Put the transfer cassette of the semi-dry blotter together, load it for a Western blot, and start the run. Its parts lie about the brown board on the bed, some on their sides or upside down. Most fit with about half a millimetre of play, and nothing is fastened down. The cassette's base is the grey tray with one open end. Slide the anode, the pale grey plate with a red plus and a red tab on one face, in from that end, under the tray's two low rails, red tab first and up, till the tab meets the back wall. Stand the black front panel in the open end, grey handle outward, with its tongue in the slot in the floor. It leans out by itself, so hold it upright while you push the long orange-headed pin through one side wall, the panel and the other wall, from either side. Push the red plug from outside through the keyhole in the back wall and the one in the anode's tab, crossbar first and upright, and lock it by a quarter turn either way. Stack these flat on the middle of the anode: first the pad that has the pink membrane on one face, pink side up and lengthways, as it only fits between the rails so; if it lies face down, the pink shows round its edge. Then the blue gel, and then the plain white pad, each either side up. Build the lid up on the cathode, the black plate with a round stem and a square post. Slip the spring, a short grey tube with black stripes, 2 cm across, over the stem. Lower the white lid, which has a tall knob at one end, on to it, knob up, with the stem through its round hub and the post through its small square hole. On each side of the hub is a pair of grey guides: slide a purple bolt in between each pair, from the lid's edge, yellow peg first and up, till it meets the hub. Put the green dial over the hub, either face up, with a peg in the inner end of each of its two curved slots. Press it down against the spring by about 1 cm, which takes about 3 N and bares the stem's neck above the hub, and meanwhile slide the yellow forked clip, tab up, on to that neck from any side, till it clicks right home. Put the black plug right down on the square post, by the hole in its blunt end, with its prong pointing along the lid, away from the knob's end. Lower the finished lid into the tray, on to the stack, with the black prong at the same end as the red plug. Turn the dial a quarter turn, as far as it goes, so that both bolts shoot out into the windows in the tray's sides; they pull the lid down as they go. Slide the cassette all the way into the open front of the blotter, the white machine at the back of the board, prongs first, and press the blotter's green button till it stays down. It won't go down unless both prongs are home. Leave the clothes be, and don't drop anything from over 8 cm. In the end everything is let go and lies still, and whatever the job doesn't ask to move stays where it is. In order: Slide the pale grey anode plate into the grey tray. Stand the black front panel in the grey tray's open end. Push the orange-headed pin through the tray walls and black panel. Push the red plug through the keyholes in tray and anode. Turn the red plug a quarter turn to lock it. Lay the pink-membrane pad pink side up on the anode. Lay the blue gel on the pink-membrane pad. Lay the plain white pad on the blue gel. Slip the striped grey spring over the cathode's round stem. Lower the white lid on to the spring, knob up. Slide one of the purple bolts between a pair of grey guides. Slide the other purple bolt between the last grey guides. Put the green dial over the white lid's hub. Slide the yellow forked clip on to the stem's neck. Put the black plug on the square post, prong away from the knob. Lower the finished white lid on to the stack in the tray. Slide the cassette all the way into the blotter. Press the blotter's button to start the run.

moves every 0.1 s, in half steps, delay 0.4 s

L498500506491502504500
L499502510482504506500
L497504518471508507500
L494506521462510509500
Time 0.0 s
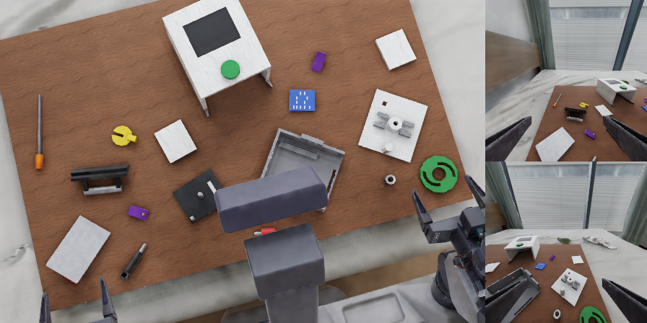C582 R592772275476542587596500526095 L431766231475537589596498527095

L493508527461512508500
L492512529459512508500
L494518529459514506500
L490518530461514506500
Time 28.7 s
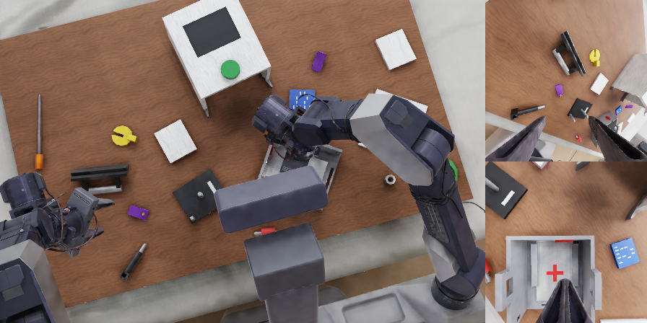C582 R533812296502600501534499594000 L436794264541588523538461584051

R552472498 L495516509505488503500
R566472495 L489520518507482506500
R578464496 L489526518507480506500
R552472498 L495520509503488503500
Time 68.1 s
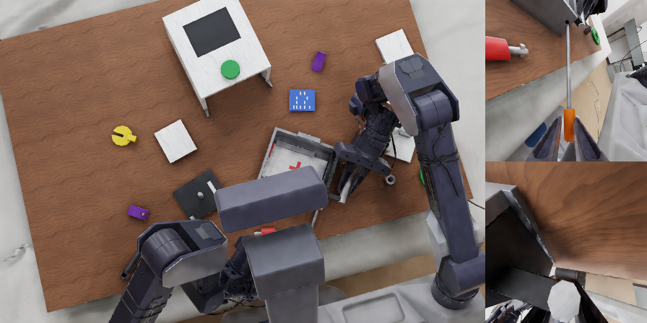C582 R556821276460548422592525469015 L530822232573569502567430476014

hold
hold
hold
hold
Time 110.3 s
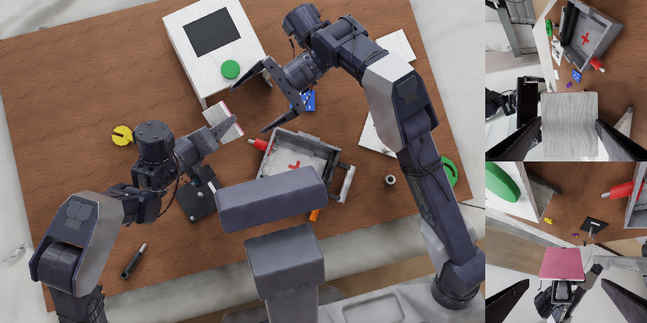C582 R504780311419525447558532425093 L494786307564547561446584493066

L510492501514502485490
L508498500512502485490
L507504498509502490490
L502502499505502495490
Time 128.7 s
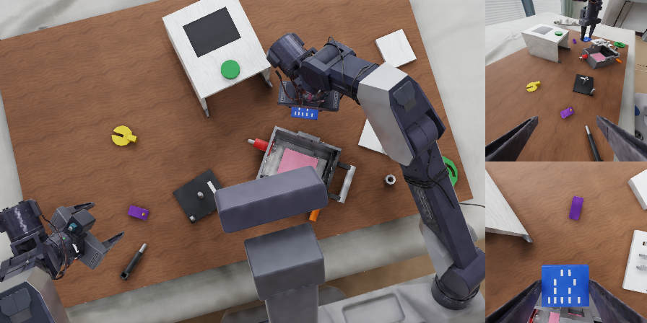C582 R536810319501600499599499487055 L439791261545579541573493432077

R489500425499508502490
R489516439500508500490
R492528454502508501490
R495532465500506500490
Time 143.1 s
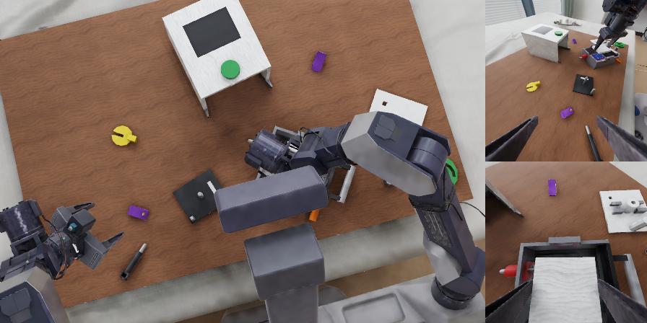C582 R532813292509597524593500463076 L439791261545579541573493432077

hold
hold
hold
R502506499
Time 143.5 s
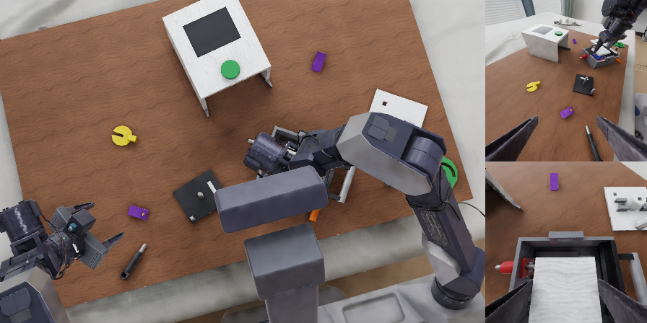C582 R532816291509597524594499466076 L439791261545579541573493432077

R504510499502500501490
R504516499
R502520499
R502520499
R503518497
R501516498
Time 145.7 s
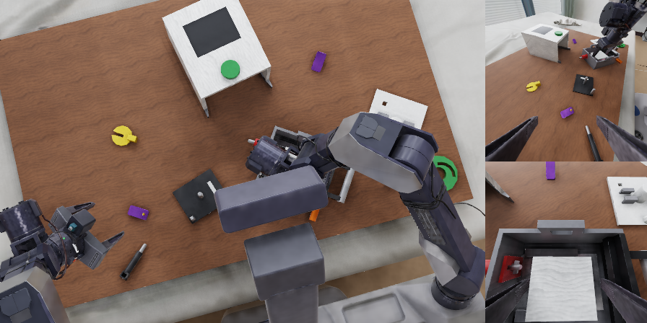C582 R533820289511597523594498466091 L439791261545579541573493432077

R576472502487506509492
R548480505493506504500
R548486505495506505500
R563494498490504506500
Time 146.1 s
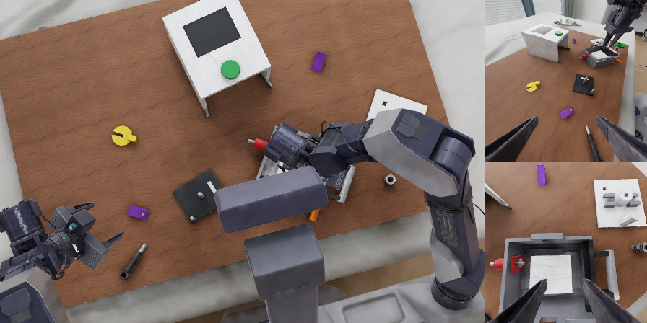C582 R541810288504599511593500464043 L439791261545579541573493432077

R581494499488506505500
R553492504495506505500
R553500504495506503500
R562506500490504506500
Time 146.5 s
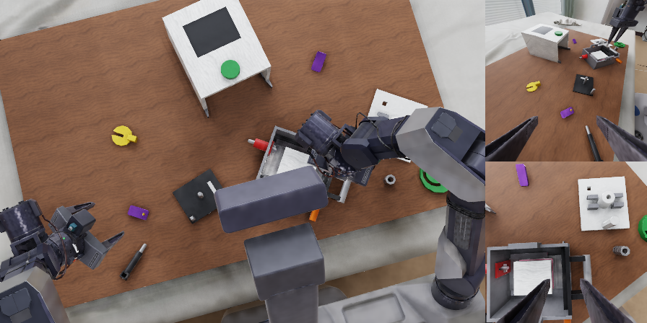C582 R552808287501600503592501462039 L439791261545579541573493432077

R579510498487506503500
R553504502493506502500
R545512502493508502500
R544520497490504506500
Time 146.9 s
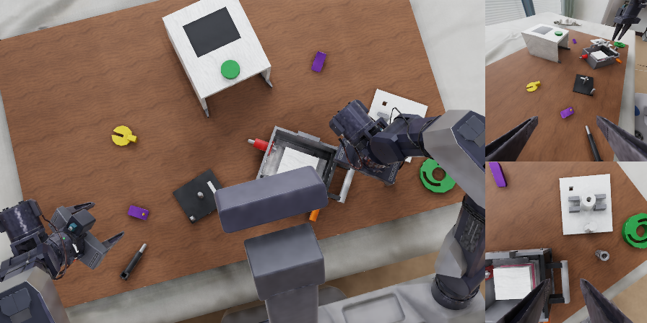C582 R565808287497600494592501460039 L439791261545579541573493432077

R549524496489506503500
R542522497489506501500
R534518497492504500500
R522518496491504502500
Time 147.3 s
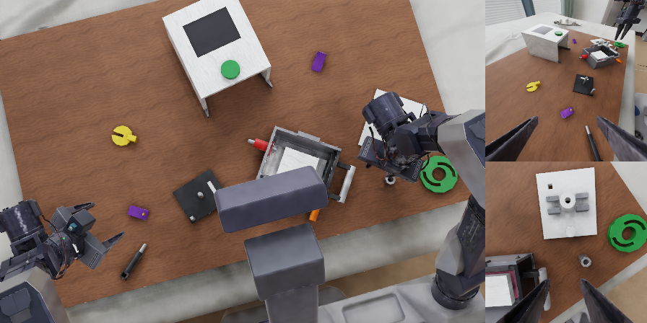C582 R574810287493599489591502458039 L439791261545579541573493432077

R512518495491504502500
R509518496494502500500
R507516498495500503500
R507514498495502503500
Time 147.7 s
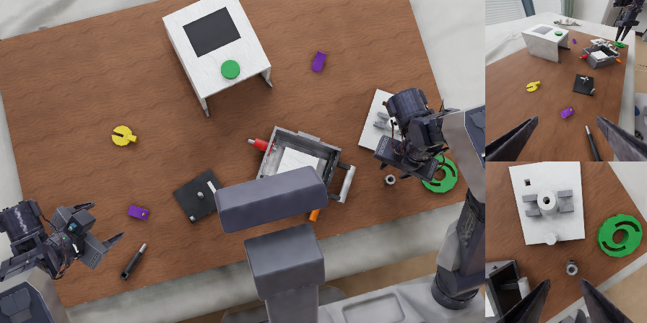C582 R581813286491598483590501456039 L439791261545579541573493432077

R507516496494502500500
R507514496
R503508497
hold
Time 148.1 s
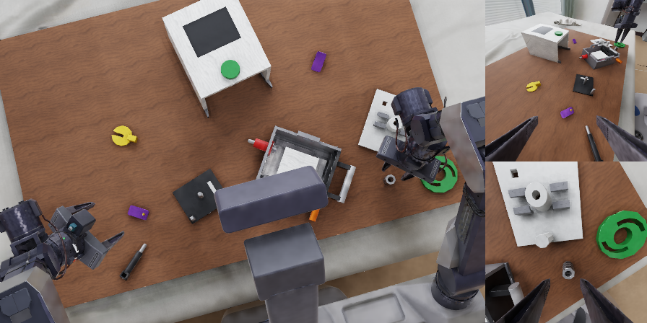C582 R582817286489597479589500455039 L439791261545579541573493432077

hold
hold
R497514495
R495526495499502502500
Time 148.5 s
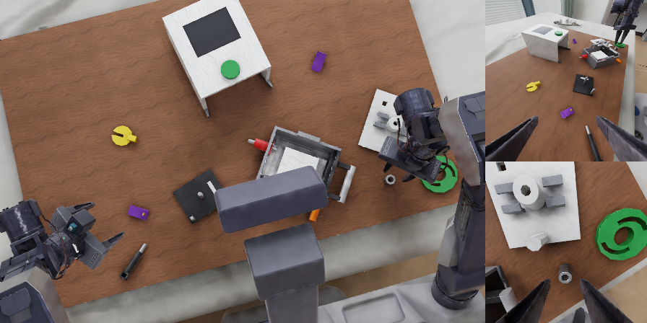C582 R583818285489597477589499455039 L439791261545579541573493432077

R496528491
R498524491
R498520493
R498518493
R498516493
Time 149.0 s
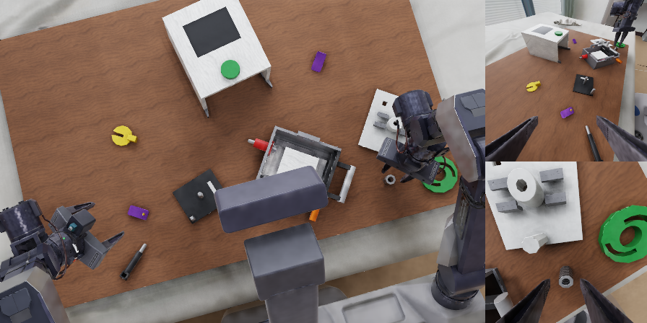C582 R583821285488597478589500454039 L439791261545579541573493432077

R497512495
R497512495498502499500
R497514495
R499510496
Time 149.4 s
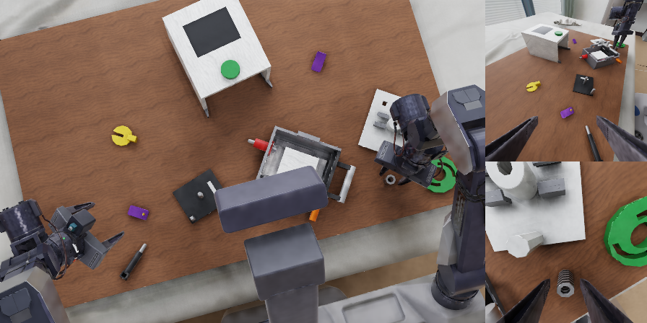C582 R583825284488597478589501454039 L439791261545579541573493432077

R499504498
hold
hold
hold
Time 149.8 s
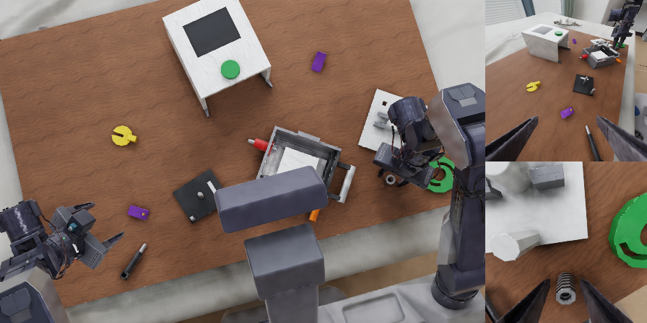C582 R582827284488597478588500453039 L439791261545579541573493432077

R500500500500500500461
R500500500500500500461
R500500500500500500476
R500500500500500500480
R500500500500500500480
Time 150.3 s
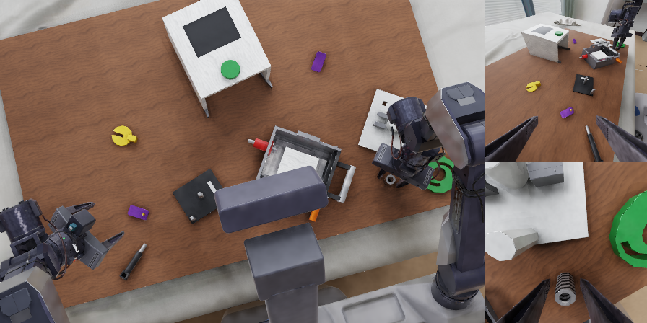C582 R582828283488597477588500453031 L439791261545579541573493432077

R500500500500500500480
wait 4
R499480502
R499460502
R480446505502514501490
R459442508504526501490
R441452503506522502490
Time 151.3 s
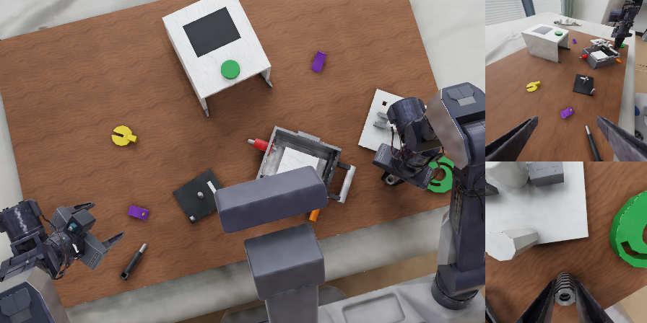C582 R582827283488596476588499453020 L439791261545579541573493432077

R431462502506516502490
R428466497503514503490
R426472497501512502490
R424478496501510502490
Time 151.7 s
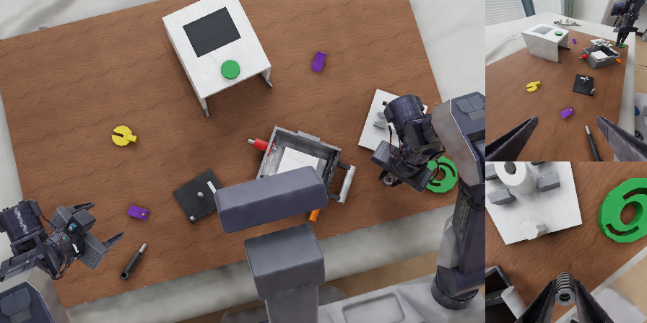C582 R578819282486596477581498442020 L439791261545579541573493432077

R424480496501510502490
R425484492501510502490
R423486492500508500490
R423486492500508500490
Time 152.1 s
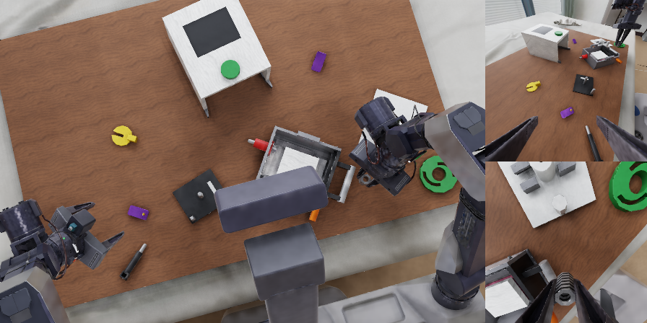C582 R564813282483597480573499431020 L439791261545579541573493432077

R421488493499508502490
R423490492499508502490
R423492492500508500490
R423494492500508500490
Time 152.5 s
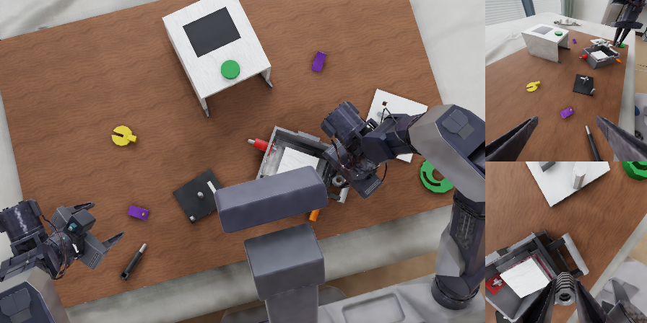C582 R549810281481597483566499425020 L439791261545579541573493432077

R423496492499508502490
R424496490500508500490
R424498490500510500490
R422500491500510500490
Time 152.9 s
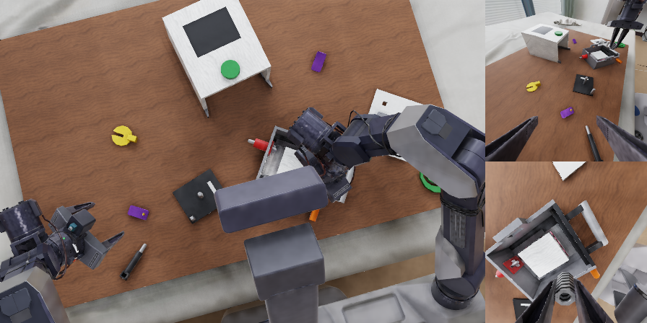C582 R535807280479597485559500419020 L439791261545579541573493432077

R425502492500508500490
R424504490500510500490
R424504490500512500490
R424506490500510500490
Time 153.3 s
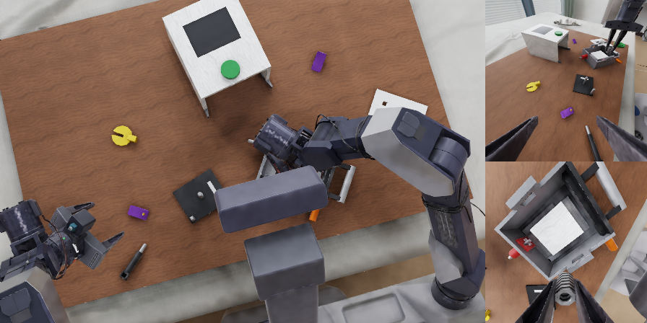C582 R518806279478597487551500414020 L439791261545579541573493432077

R424510490500512500490
R424514490499514498490
R428516489499512498490
R455514492500506500490
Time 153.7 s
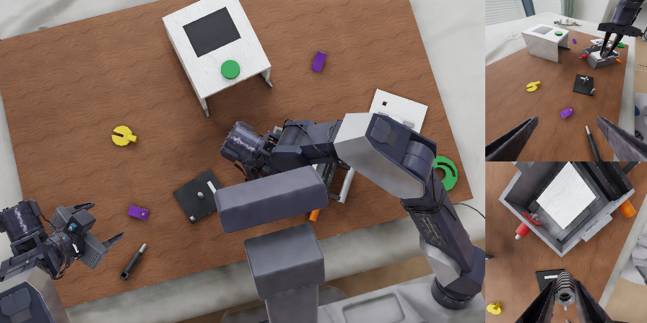C582 R503806278476596489543500410020 L439791261545579541573493432077

R465518493500508500490
R466516497501512498490
R461514498500512500490
R471516494500508500490
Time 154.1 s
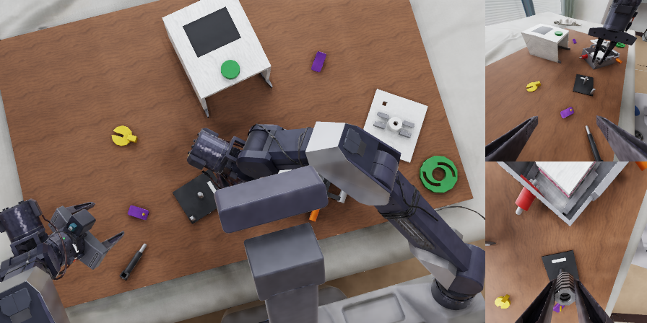C582 R491807277475596491535500406020 L439791261545579541573493432077

R476516496501506498490
R482510497501506498490
R486506498
R492508498500504500490
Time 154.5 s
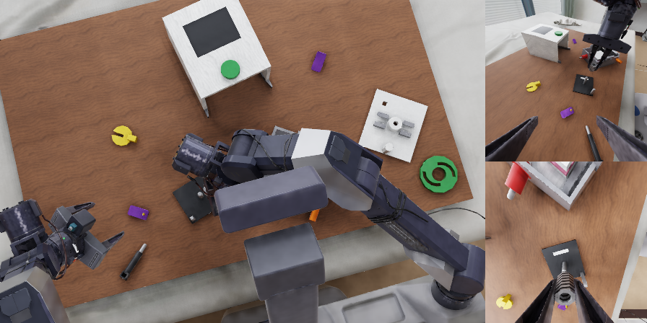C582 R484809276474596493527500404020 L439791261545579541573493432077

R492510500500508500490
R492514500500508500490
R492514500500508500490
R494508500
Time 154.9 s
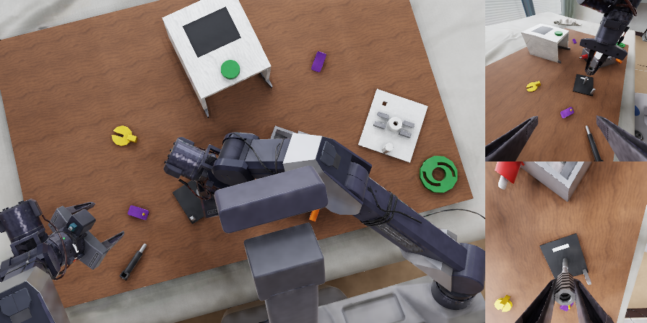C582 R481811276475597494524500403020 L439791261545579541573493432077

R495502503
hold
hold
hold
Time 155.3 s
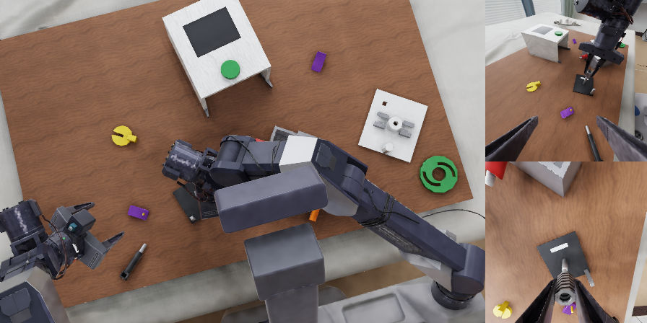C582 R480814275475597494518499402020 L439791261545579541573493432077

hold
hold
hold
hold
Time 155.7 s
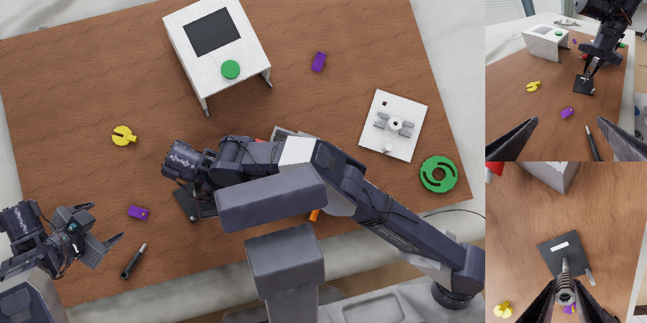C582 R479814276475597495518499402020 L439791261545579541573493432077

hold
hold
hold
R504500499501500496490
R507500498500498492490
R503502495500498494490
R499504496
R500504494
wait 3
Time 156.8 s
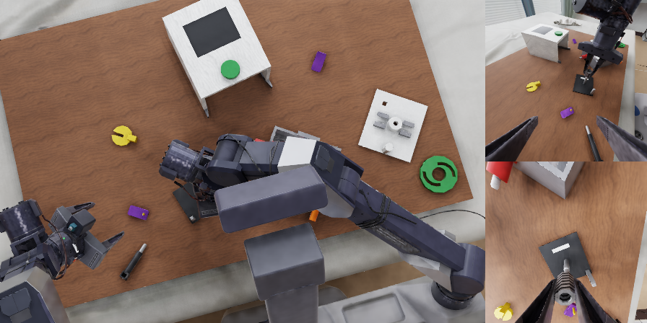C582 R480814276478597495518499402020 L439791261545579541573493432077

hold
hold
hold
hold
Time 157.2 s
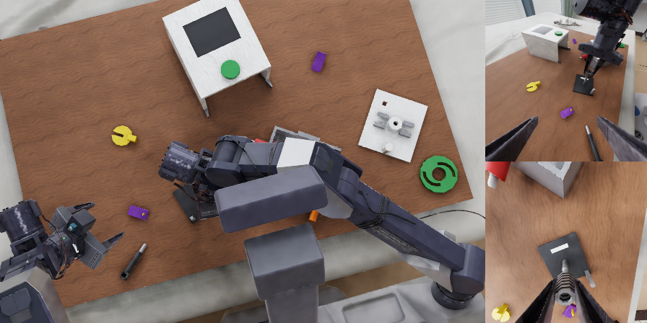C582 R480814275478597495518499402020 L439791261545579541573493432077

R499504502
R499510502
R499512502
R501514502
R501514502
R503514503
R502514501
R502514501
R502510501
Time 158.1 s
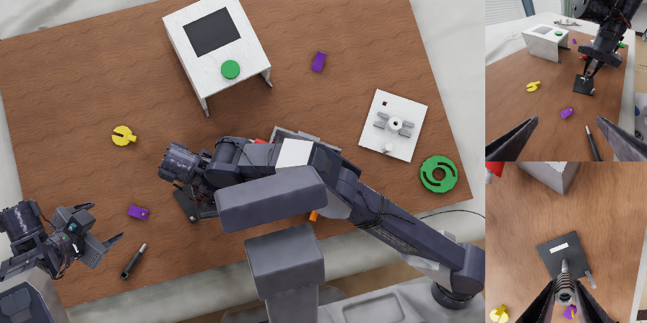C582 R480816276478597495518499402020 L439791261545579541573493432077

R503506503
R501504502
hold
hold
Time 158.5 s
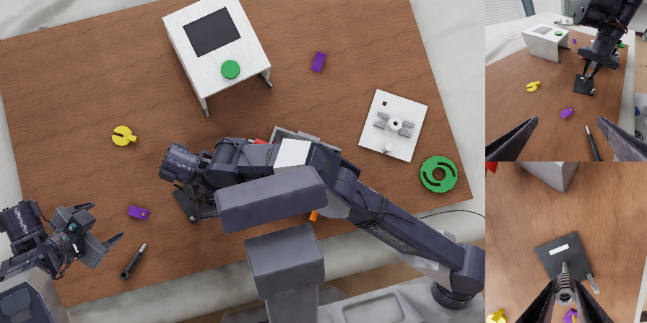C582 R480817276478597496518500402020 L439791261545579541573493432077

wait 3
R500514500
R500524500
R502528499
R502524499
R502520499
R502518501
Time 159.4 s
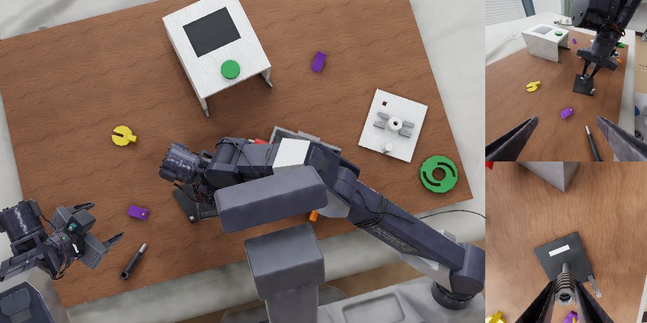C582 R480820276478597496518500402020 L439791261545579541573493432077

R502516499
R502514499
R502512499
R502512501
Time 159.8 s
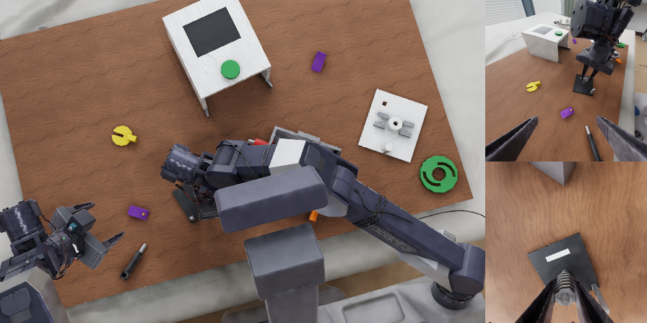C582 R480823276478597496518500402020 L439791261545579541573493432077

R502508501
R502504499
hold
hold
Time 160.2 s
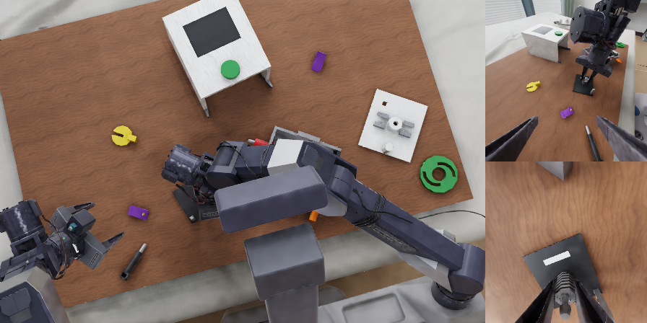C582 R480825276478597496518500402020 L439791261545579541573493432077

R502502501499498498517
R502502501501498498517
R500502500500500500514
hold
R504476501
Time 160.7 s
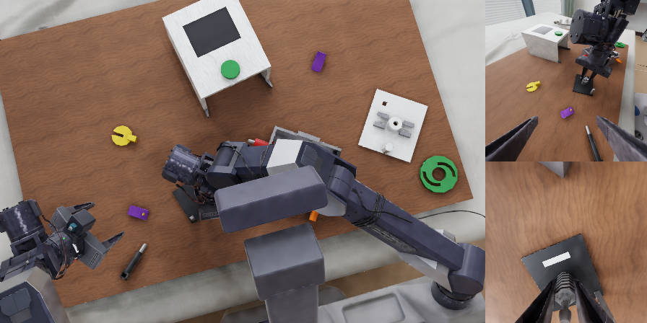C582 R480826276478598495519499402022 L439791261545579541573493432077

R506456500
R511436507501504498500
R514428508502506494500
R534442520502506492500
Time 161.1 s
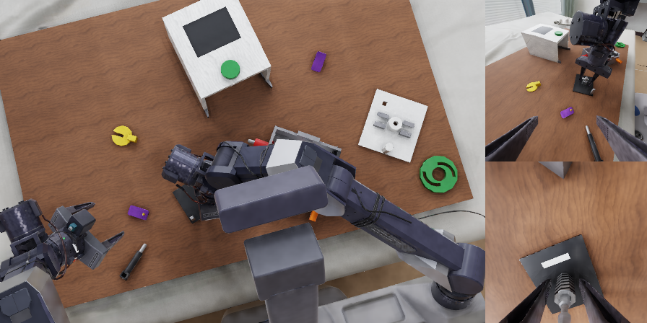C582 R480826276479598495519499402036 L439791261545579541573493432077

R551456524502506492500
R569466529501508488500
R546476523502506492500
R545480525501504496500
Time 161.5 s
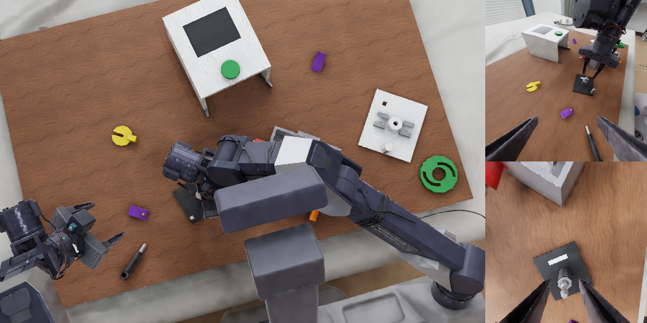C582 R484817276483598495517498401036 L439791261545579541573493432077

R557482526502504494500
R572482532502504492500
R545480525
R545484525501504498500
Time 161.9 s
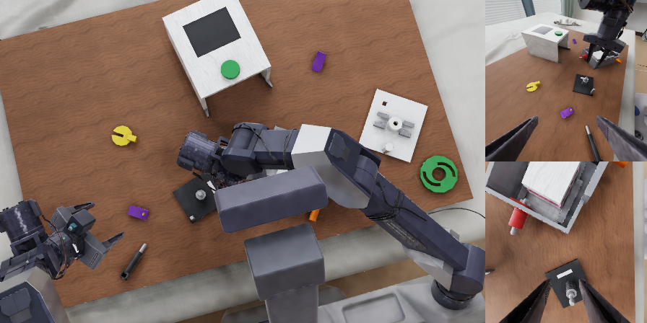C582 R494811281489599496513498401036 L439791261545579541573493432077

R557488526501504496500
R573490530500506492500
R548486523501504496500
R548488523502504499500
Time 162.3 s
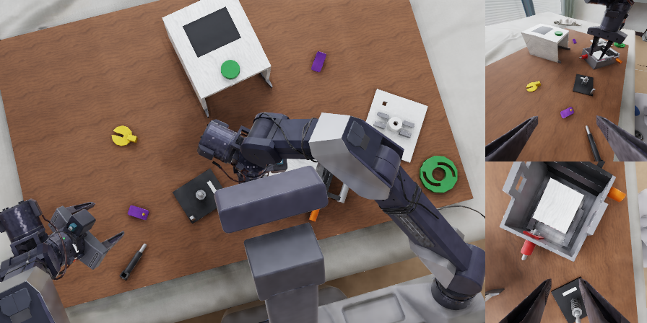C582 R505809285493600497511498401036 L439791261545579541573493432077

R558492524501504496500
R573492530500506494500
R548490523
R548492523503504497500
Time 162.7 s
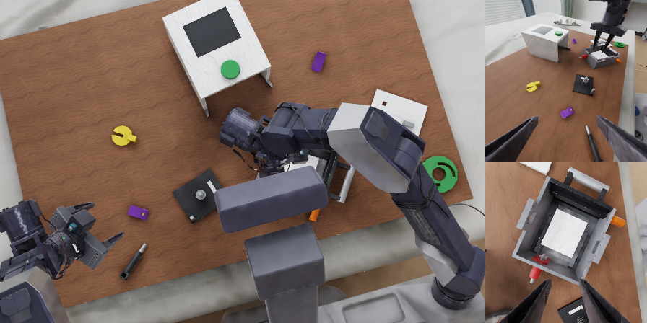C582 R516808289497600497509498400036 L439791261545579541573493432077

R558494524501502496500
R573496530500504494500
R550494524501506496500
R548496521503506497500
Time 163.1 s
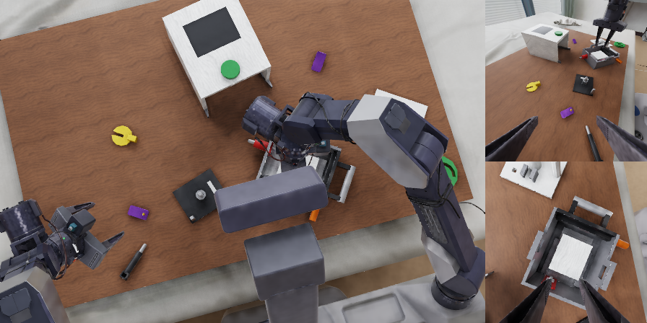C582 R527807293501600497507497400036 L439791261545579541573493432077

R558500522501504496500
R573500528502504494500
R550498522
R548498521501506496500
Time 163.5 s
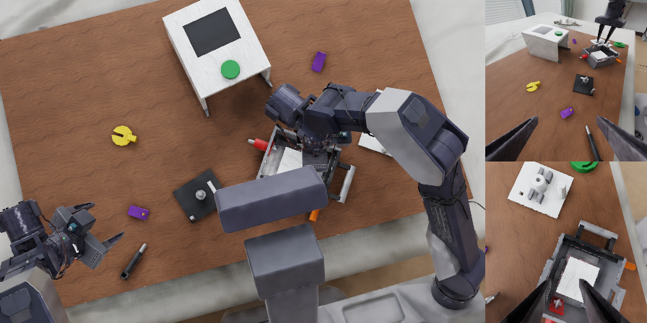C582 R538807298504600497505497400036 L439791261545579541573493432077

R558502524501504496500
R575504530502506492500
R551500520502506494500
R549502519501506496500
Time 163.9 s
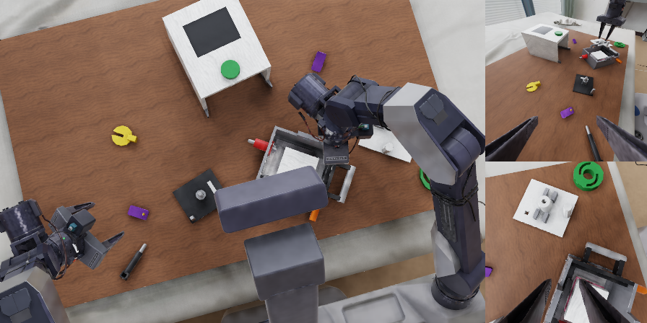C582 R550808302508600498503497400036 L439791261545579541573493432077

R558508522502504494500
R573510528500506492500
R549506519500504494500
R547510517502506494500
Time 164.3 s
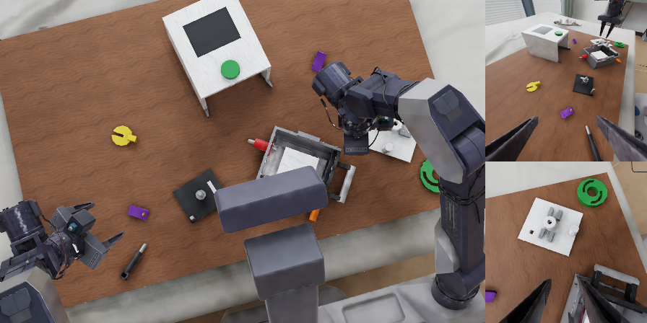C582 R560808306512599498501498400036 L439791261545579541573493432077

R547516517502504492500
R552516516500506492500
R540514513500504494500
R533514509500504494500
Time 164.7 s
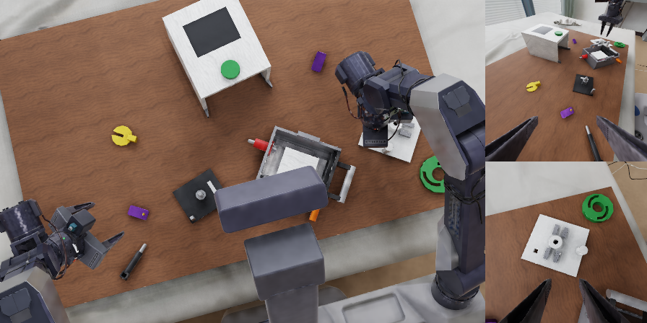C582 R571810310516599498498498400036 L439791261545579541573493432077

R517508505
R514510504499502496500
R514512504499502496500
R514514504501502496500
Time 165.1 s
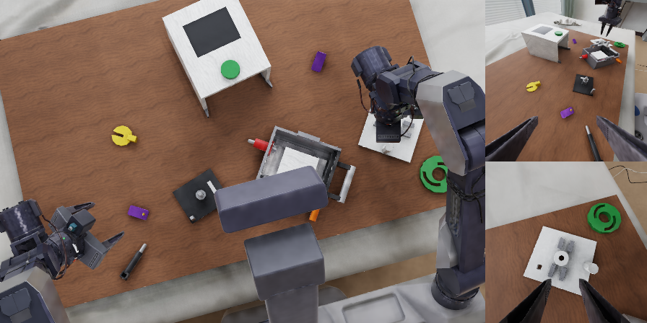C582 R579813313520598498495499400036 L439791261545579541573493432077

R511514505501502496500
R512514503500502494500
R512514503500502494500
R510512503
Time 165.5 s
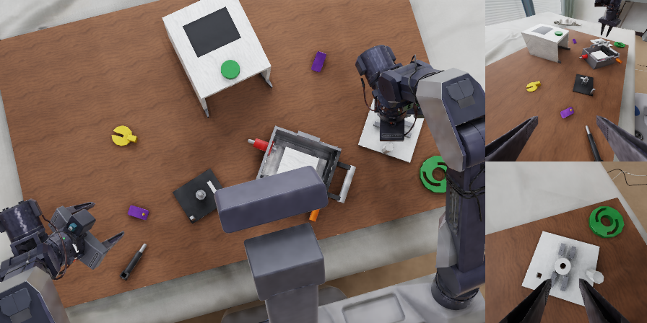C582 R582814314522597498494499400036 L439791261545579541573493432077

R506506502
hold
hold
hold
